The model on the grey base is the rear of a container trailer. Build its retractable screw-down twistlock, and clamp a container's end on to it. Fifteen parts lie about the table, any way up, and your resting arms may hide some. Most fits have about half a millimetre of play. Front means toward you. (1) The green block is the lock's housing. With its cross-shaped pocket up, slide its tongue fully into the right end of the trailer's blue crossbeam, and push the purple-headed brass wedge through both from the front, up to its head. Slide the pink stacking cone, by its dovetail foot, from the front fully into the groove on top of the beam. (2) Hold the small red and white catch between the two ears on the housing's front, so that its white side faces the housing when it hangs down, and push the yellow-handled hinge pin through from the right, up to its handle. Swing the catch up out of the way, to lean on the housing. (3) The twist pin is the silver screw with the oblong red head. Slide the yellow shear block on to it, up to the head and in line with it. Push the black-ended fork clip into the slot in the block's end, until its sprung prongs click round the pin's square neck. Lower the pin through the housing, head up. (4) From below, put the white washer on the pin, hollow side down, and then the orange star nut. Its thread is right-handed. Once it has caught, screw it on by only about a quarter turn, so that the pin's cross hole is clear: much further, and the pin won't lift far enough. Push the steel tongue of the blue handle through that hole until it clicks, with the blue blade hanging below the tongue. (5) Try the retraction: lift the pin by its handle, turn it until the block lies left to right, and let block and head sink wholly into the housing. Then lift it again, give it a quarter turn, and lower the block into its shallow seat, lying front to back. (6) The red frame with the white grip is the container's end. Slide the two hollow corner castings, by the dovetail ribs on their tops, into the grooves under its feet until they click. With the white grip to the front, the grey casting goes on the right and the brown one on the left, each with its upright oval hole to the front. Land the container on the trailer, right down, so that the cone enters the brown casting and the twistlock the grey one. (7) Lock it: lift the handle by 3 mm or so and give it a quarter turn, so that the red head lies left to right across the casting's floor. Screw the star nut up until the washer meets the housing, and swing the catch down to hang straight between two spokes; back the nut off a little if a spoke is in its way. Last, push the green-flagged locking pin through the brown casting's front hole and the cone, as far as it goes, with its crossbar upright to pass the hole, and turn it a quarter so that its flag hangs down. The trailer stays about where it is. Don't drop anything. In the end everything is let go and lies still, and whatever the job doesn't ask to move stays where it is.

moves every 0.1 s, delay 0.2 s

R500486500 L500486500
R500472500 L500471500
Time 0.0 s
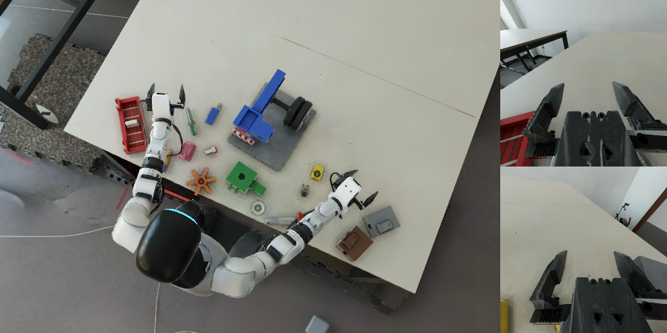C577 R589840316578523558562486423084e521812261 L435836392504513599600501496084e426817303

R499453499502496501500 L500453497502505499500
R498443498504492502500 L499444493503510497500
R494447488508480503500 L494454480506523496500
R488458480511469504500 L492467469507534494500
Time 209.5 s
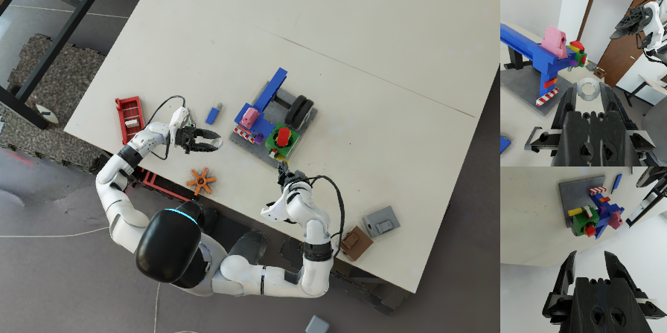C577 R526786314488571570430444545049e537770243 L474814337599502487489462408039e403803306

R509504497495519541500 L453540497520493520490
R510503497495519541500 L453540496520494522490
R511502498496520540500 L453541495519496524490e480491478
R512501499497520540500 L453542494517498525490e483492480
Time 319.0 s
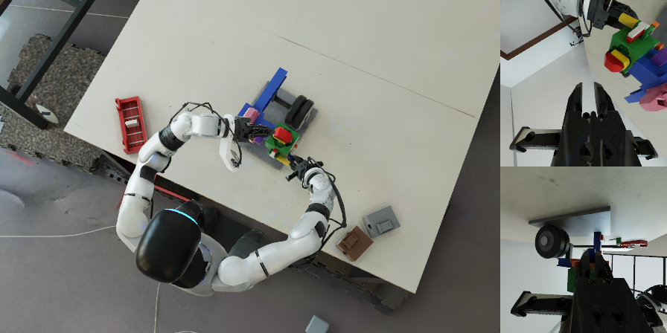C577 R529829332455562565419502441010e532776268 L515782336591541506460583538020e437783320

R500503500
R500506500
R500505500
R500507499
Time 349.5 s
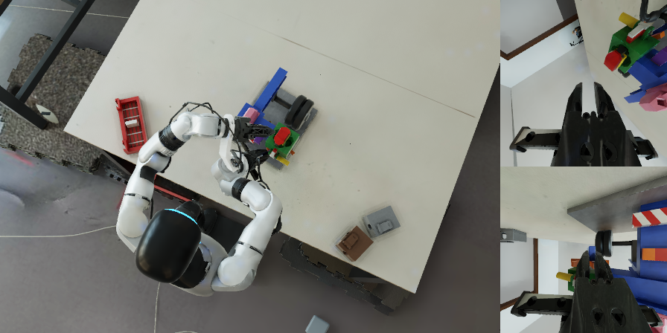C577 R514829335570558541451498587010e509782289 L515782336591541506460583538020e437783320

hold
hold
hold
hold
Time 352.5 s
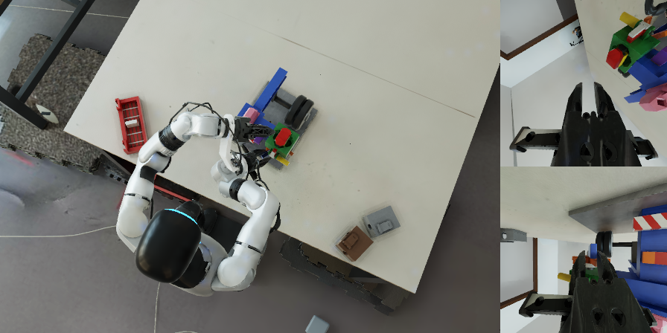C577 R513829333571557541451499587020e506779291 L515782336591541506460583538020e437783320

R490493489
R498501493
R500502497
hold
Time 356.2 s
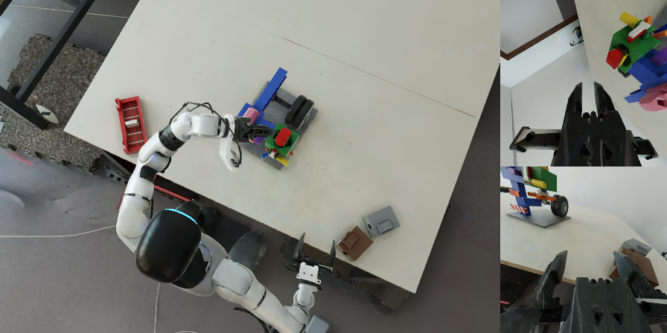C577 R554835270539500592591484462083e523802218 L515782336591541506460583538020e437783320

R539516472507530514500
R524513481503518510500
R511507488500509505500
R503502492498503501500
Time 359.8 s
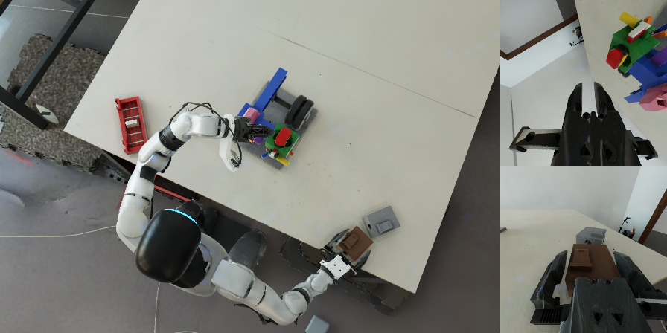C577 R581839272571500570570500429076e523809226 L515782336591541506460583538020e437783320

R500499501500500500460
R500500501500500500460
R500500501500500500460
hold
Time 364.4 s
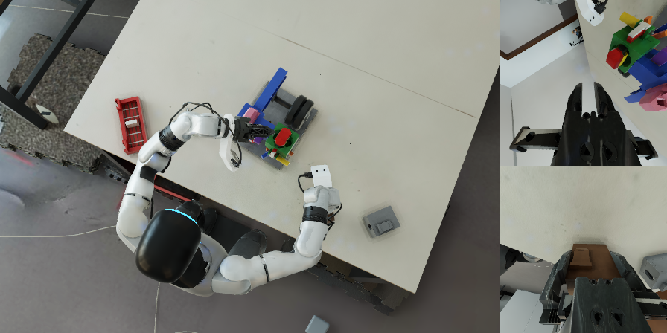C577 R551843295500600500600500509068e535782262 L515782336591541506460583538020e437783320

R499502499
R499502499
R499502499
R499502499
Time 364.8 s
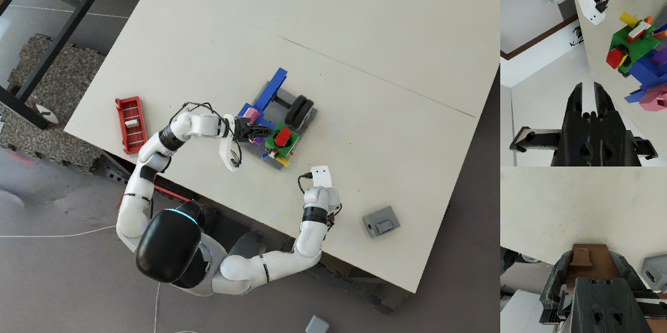C577 R551844295500600500600500509068e535783262 L515782336591541506460583538020e437783320

R498502499
R499502498
hold
hold
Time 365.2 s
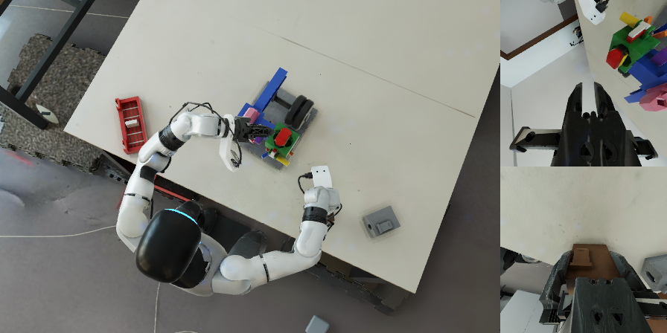C577 R552845295500600500600500509068e535783262 L515782336591541506460583538020e437783320

hold
R500500500500500500514
R500499500501500500512
R500499500501500500510
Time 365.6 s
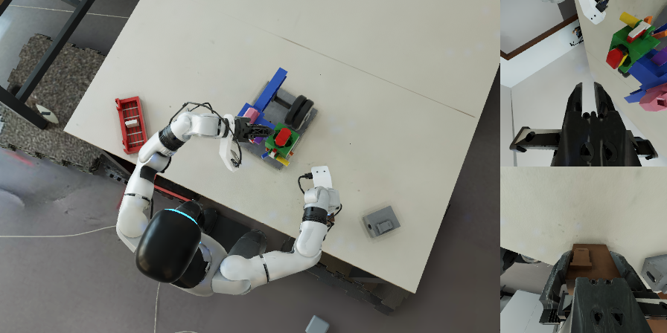C577 R552845295500600500600500509068e535783262 L515782336591541506460583538020e437783320

hold
R500491501
R500482500
R500476500
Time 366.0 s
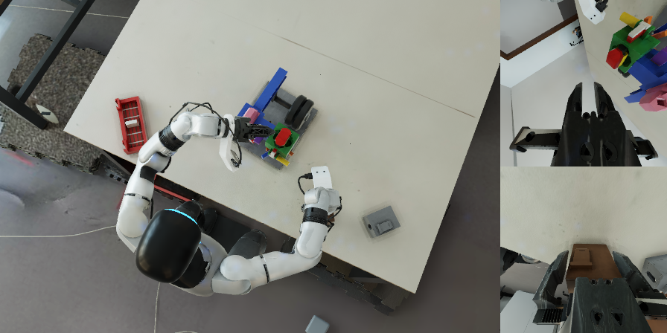C577 R552844295500600501600500509079e535782262 L515782336591541506460583538020e437783320

R499476499
R499485499
R501494498
R501499499
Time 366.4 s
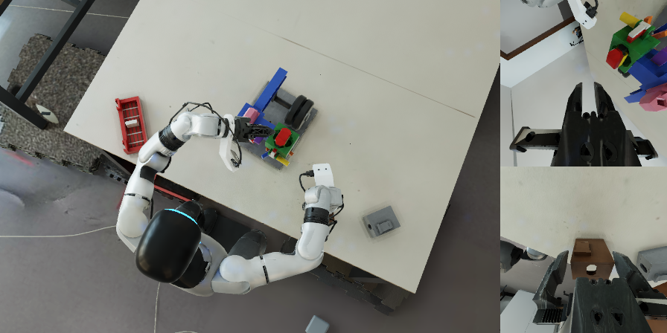C577 R551837295499600502600501508079e535779261 L515782336591541506460583538020e437783320

R502499500
R502499500
R502499501
R502499501
hold
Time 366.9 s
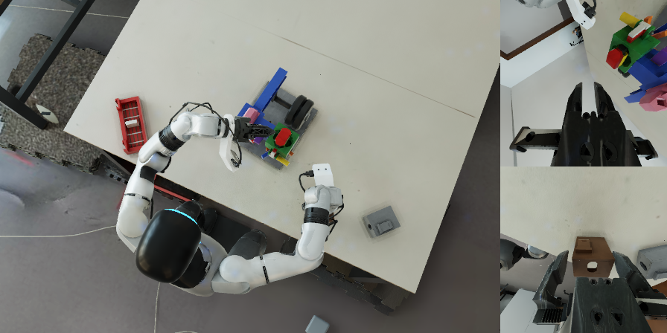C577 R551836295499600501600501508079e536778261 L515782336591541506460583538020e437783320

hold
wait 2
R500496504505499503500 L490504508499496503508
R499492508511499506500 L480508517497492506508
R498485516521497510500 L466514526493487509500
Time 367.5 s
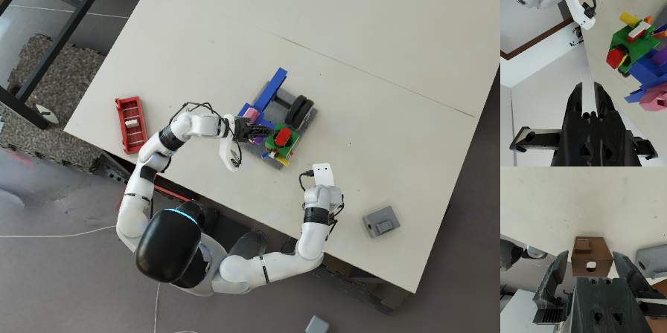C577 R551836295499600501600501509079e536778260 L514782336591541507459583538022e437783320

R495481521527495513500 L458518531490483511500
R494474525533492512500 L454523532488481512500
R494468526536491511500 L455526529486480513500
R493462526538491509500 L454529526484479513500
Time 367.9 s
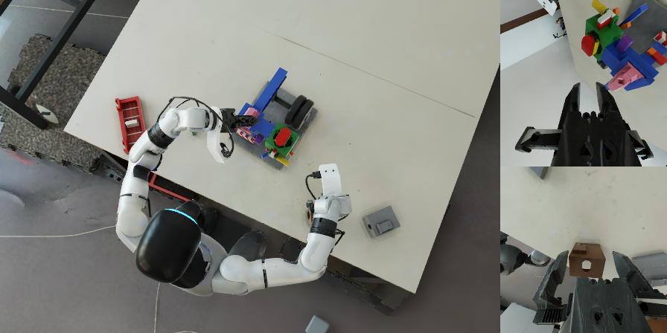C577 R553831299490597524599507512079e537777253 L502788346582553519444579523027e430784320

R493458525539491508500 L454531524482478512500
R492453523540493507500 L452532522481476511500
R493449521541494506500 L451532520480475511500
R494445518542497506500 L448532518479473511500
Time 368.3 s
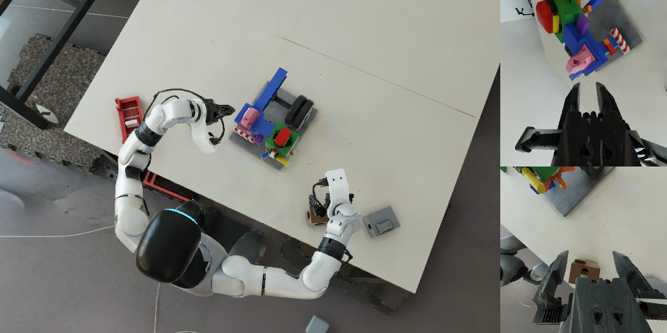C577 R551820306475574562596510527079e537776242 L483801357564572527428568487027e423786320

R495443515542499506500 L448532516478472510500
R496446511538501506500 L446532513479470509500
R498449508534502505500 L444532511479469508500e482496496
R500465504522502504500 L443531508480468507500e481495495
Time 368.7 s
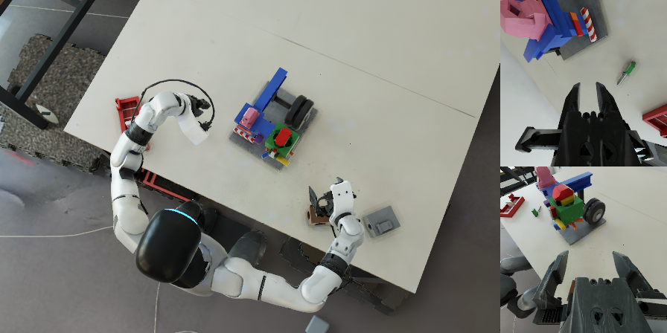C577 R549805310470539587595503532079e537775236 L464812363544586525431550447027e417787319

R501479502512502502500 L443532506481467507500
R502489501505501501500 L445531503483467506500
R502494500 L441530502484466507500
R503495500 L439528499486465508500
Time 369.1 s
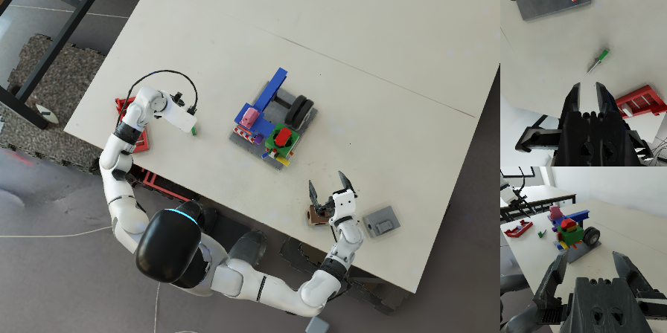C577 R549797311469522593595500531079e536775234 L444823366527594519455530416027e411787317

R502496500 L437527497487465508500
R502497500 L436525495490465510500
R501499499 L435523494491465511500e490497496
R501499499 L444519494494470511500e492496496
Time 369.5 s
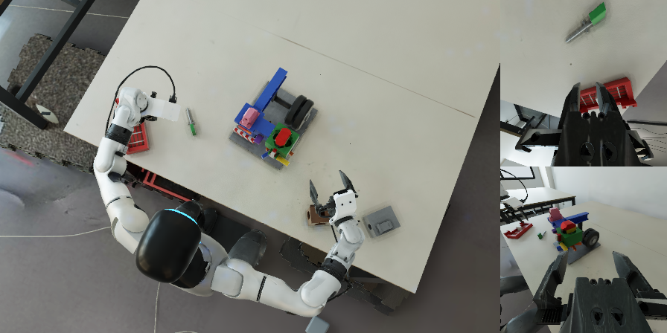C577 R549796311470520593595500531079e536775234 L426831365515598513487515402027e408788315

L453516492495475509500
L472510494498486506500
L483505496499493504500
L492502498499497502500
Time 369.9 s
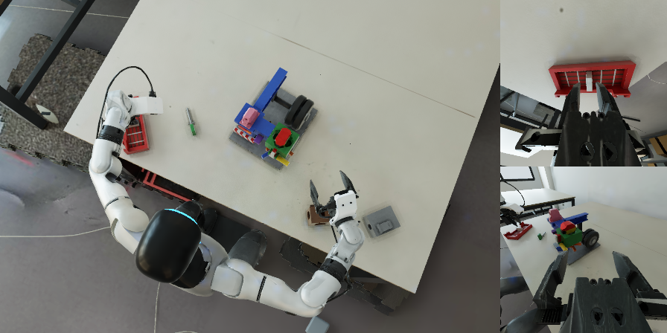C577 R550796311470520593595500530079e536775234 L409837363500600509520508402027e406788314

L494501499
L494501499
L496501499
L497501499
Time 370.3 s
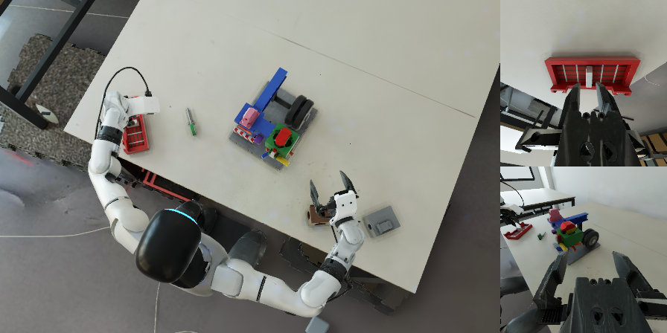C577 R550796311470520593595500530079e536775234 L407837363499600508523508403027e405788314

L498500499
hold
hold
hold
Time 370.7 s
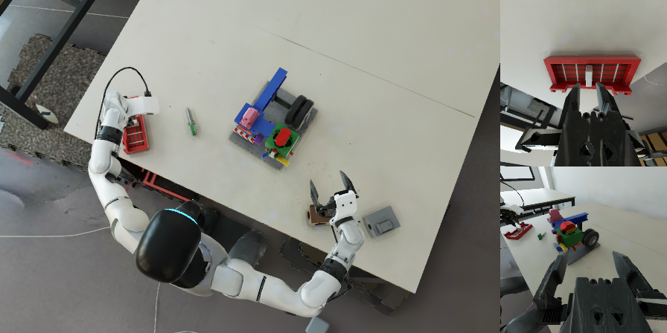C577 R550796311470520593595500530079e536775233 L407838363498600508523508403027e405788314

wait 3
L499509500
L499518500
L500524501
L501524502
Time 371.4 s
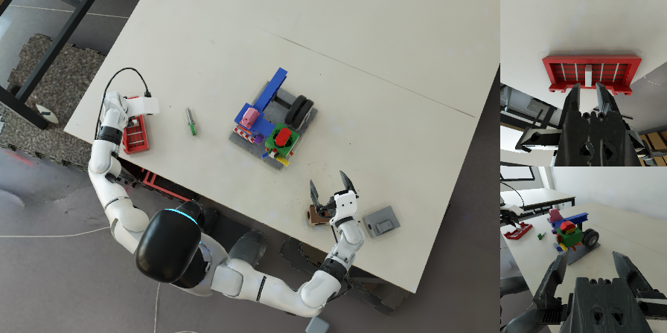C577 R550796311470520593595500530079e536775233 L406839362498600508523508403027e406788314

L501518502
L499512501
L499506501
L501503500
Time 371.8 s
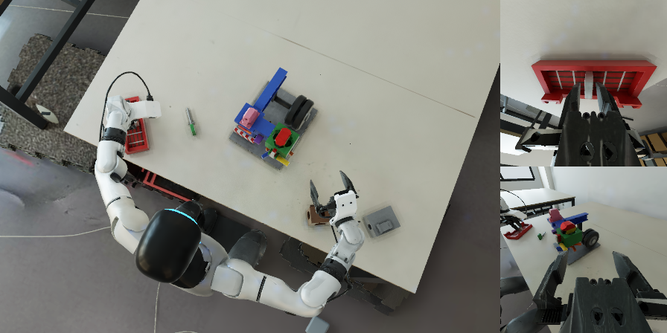C577 R550796311470520593595500530079e536775233 L406846363498600508523508403027e409792315

L502501500
L502501501
hold
hold
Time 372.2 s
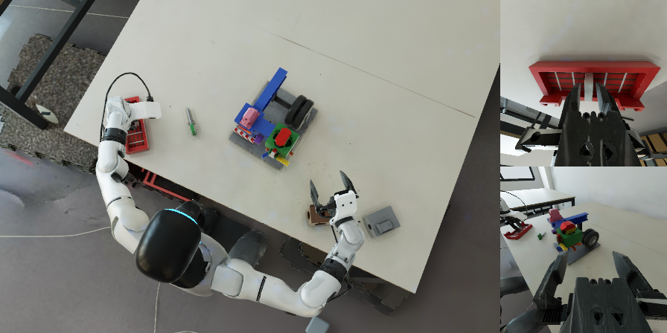C577 R550796311470520593595500530079e536775233 L406847363498600508523508403027e409792315

L502499501500501499473
L502499501500501499473
L502500501500501500487
L501501501501501500487
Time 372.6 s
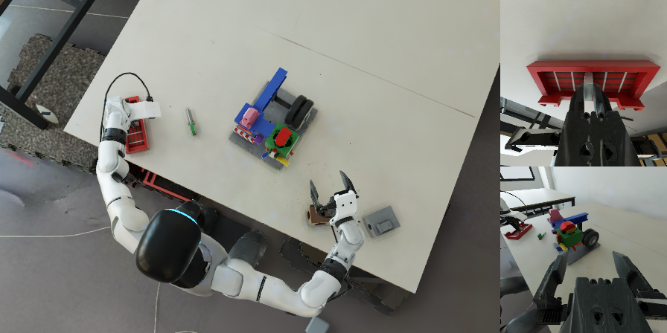C577 R550796311470520593595500530079e536775233 L406847363498600507523507403013e409792315

L501501501501501500487
L502501501
hold
hold
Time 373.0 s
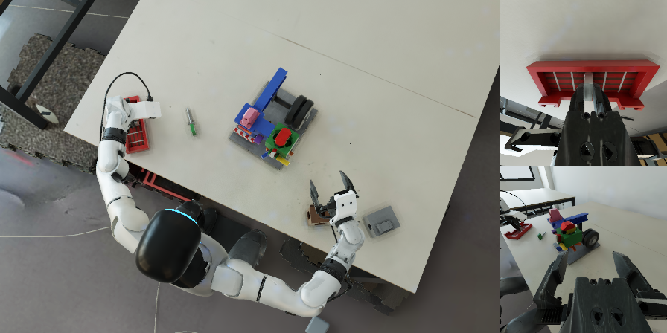C577 R550796311470520593595500530079e536775233 L406847363498600507523508403013e409792315

hold
R503510491497500498500 L500494500
R505519482494499496500 L500488500
R508532470489499493500 L511474500502504493490
R509540463486499491500 L521463500503507486488
R509545459484499490500 L541460499506513476488
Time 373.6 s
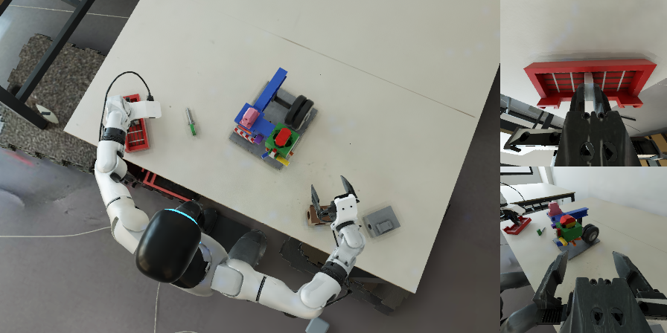C577 R551800307471525592595499530079e536774232 L407845363499600509521509403012e408791315

R509546458484499491500 L557464498509517469488
R508546457484500492500 L566465495512519465490
R508548456483501493500 L568461495515518464490
R503551463488506497500 L567457494516515464490
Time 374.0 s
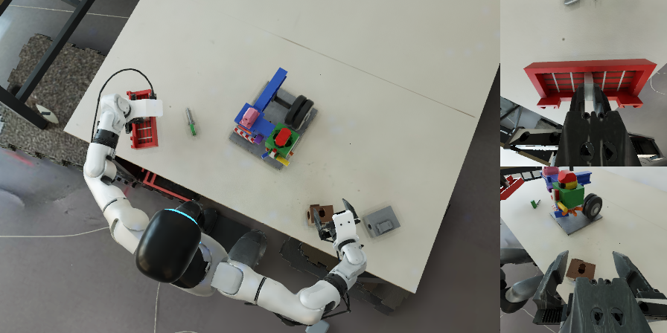C577 R554815293474544586595495531079e535774229 L420835362526596514509512401012e402789312

R500554469493512500500 L565454493516512464490
R492549481501516505500 L563452491515508463490
R488541492506517507500 L562451488513506462490e496512492
R490525497505511505500 L559448485509502460490e498516492
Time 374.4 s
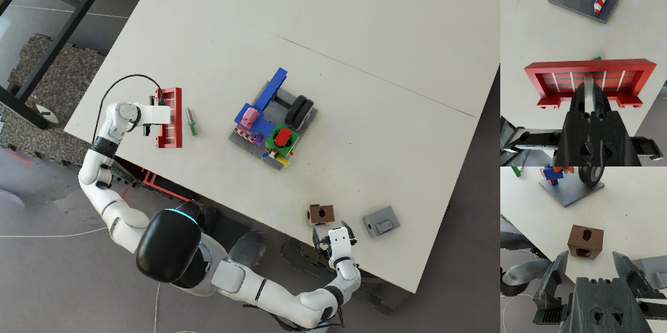C577 R555834280485553583598497519079e534779227 L445824359568570521502527404012e398794307

R495513496501505502500 L557446482506499458490
R498506495 L551447479499497456490
R496507495 L544445480495495457490
R496507495 L536447479490495458490
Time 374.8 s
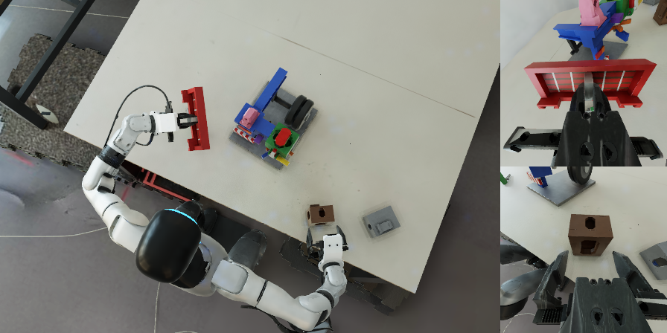C577 R554838281492547588600499509079e533783225 L467810354592530526518528406012e400802304

R496507494 L530450478486495460490
R496505495 L524454477481497463490
R498503497 L520456477478499464490
R499502499 L517459476475502466490
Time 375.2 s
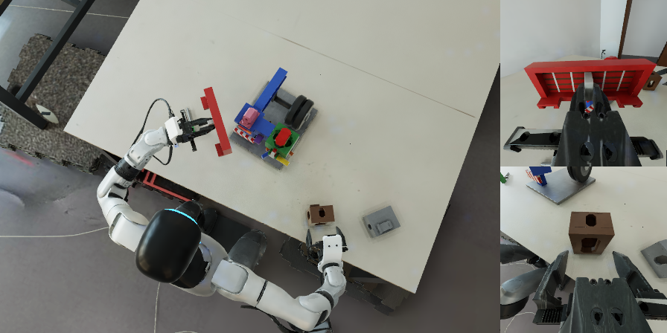C577 R553840280492549587600500509079e533784225 L480795347594489533533498405012e406813300

L515462475474504468490
L513464475472507471490
L513466474471510472490
L513469473470513474490
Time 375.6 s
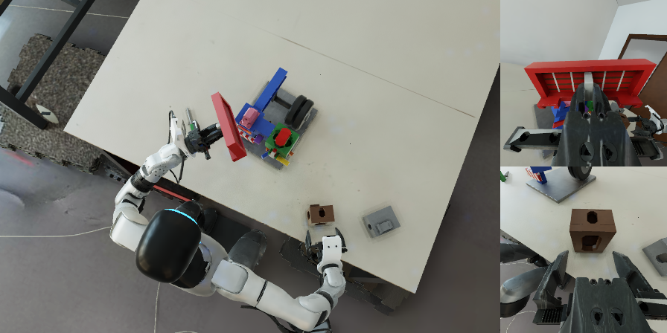C577 R553840280492549587600500509079e533784225 L486785341586468540525460412012e415820296

L514470473469515475490
L512472475473516479490
L511475477476515482490
L506483484487510489490
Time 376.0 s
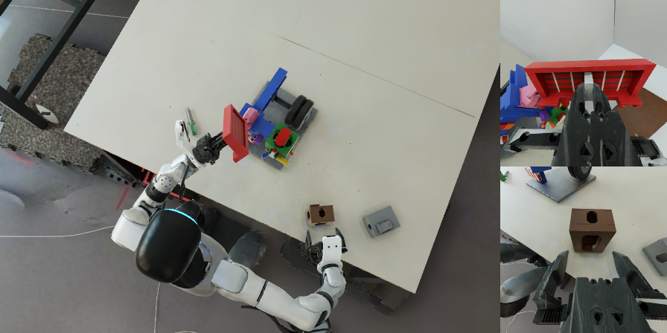C577 R553840280492549587600500509079e533784225 L491776334579460545499424435012e427824292

L502488488495506494490
L500492492501503497490
L500492492502503497490
L500492492503502497490
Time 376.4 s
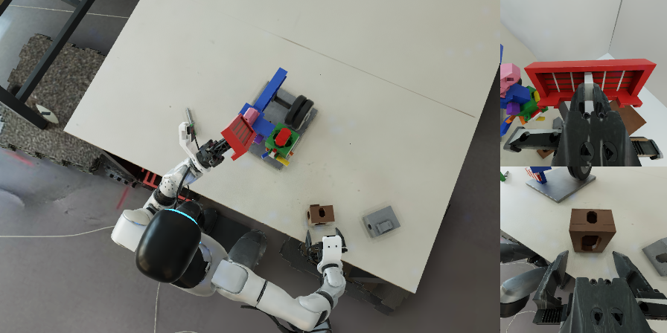C577 R553840280492549587600500509079e533784225 L493772331579460546486414450012e432824290

L500493492503502497490
L499494494502502498490
L499497497
L500498498
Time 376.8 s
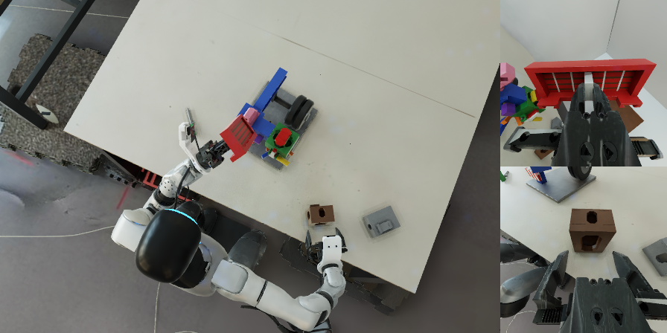C577 R553840280492549587600500509079e533784225 L493770330579458544483416449012e432824290

hold
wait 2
R499502505
R499505509
R499507511
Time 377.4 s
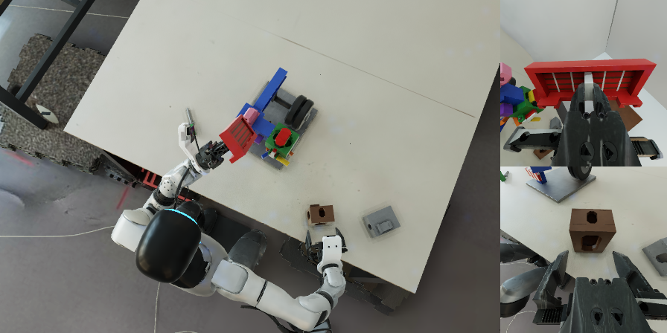C577 R553840280492549587600500509079e533784225 L493770329579457544483416449012e432824291

R500508511
R500508511
R500508511
R500508510
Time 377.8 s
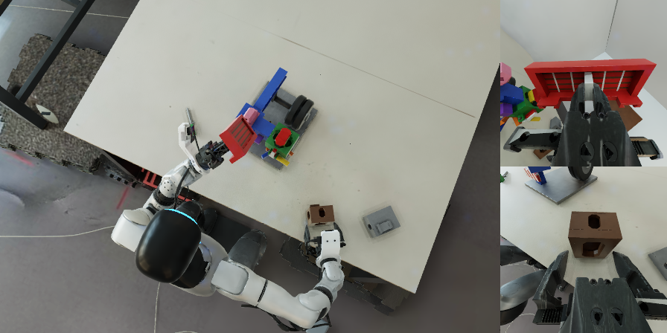C577 R552842284491548587600501509079e534787226 L493770329579457544483416449012e432824291

R500508510
R500506508
R501504507
R501502504
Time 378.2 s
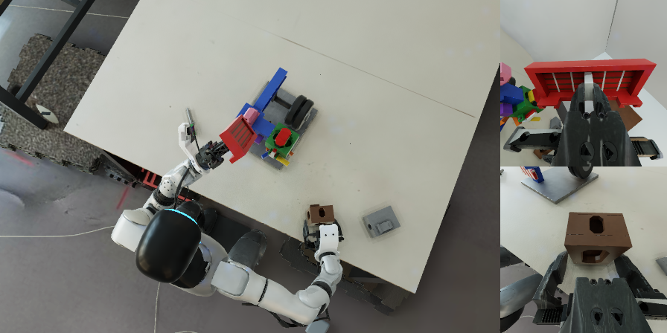C577 R552845288491549587600501509079e534789228 L493770329579457544483416449012e432824291

R501501502
hold
hold
hold
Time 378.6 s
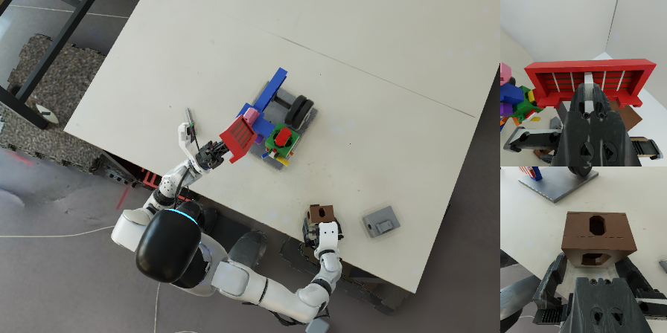C577 R552846289492549587600501509079e534791229 L493770329579457544483416449012e432824291

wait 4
R500499501500500500460
R500499501500500500460
R500500500500500500460
R500500500500500500460
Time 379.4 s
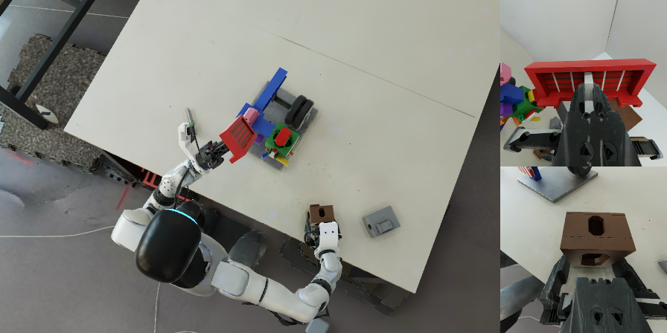C577 R552846289492549587600500509068e534791229 L493770329579457544483416449012e432824291

R500499500500500500460
hold
hold
hold
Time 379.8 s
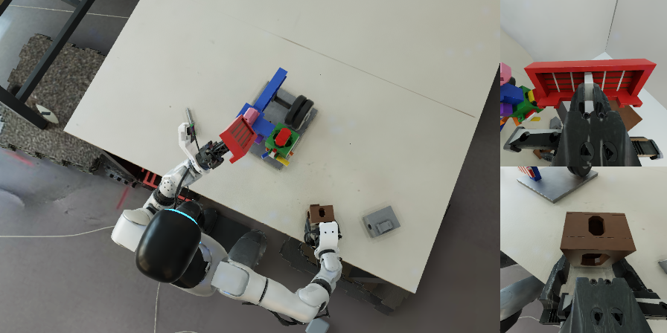C577 R552846289492549587600500509068e534790229 L493770329579457544483416449012e432824291

hold
R500490500 L499501500504499503490
R499480500 L498501499508499507490
R484473512504494496490 L498501499503500502490
R468470525507489493490 L497500501496500495490
